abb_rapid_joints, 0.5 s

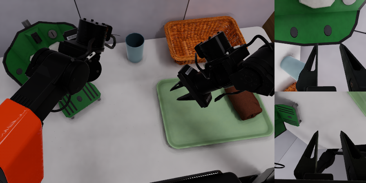R joints 28 102 -88 47 24 83, 288 -104 163, 17 52 -84, -72 -51 -46, 32. L joints -32 118 -114 39 43 -123, 462 157 225, 79 26 -55, 53 13 84, 32. Camera 69 47 674, 43 -7 -90, -16 -99 0
T_ROB_R: MoveAbsJ [28.4,102.3,-87.8,47.3,23.6,82.8], vmax, fine, tool0;
T_ROB_R: g_MoveTo 31.6;
T_ROB_L: MoveAbsJ [-32.1,118.0,-114.3,39.1,43.5,-122.5], vmax, fine, tool0;
T_ROB_L: g_MoveTo 31.8;

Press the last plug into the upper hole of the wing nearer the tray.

T_ROB_R: g_MoveTo 32.4;
T_ROB_L: MoveAbsJ [-34.6,116.5,-116.5,43.7,45.1,-124.6], vmax, fine, tool0;
T_ROB_L: g_MoveTo 32.0;
